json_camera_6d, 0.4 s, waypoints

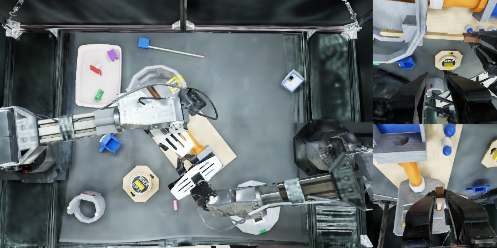R -11 102 735, -35 -35 87, -80 59 -8, 11. L -77 39 651, -23 27 94, 70 71 -3, 22. Camera 846, 2 -10 -99
{"right": {"position": [-0.011, 0.102, 0.735], "rotation": [0.490, 0.727, 0.481, -0.800, 0.594, -0.082], "gripper": 0.011}, "left": {"position": [-0.077, 0.039, 0.651], "rotation": [0.678, -0.647, 0.350, 0.699, 0.715, -0.031], "gripper": 0.022}}

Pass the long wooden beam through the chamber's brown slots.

{"right": {"position": [-0.020, 0.093, 0.736], "rotation": [0.494, 0.725, 0.480, -0.798, 0.597, -0.081], "gripper": 0.000}, "left": {"position": [-0.086, 0.028, 0.647], "rotation": [0.678, -0.646, 0.350, 0.698, 0.716, -0.031], "gripper": 0.023}}
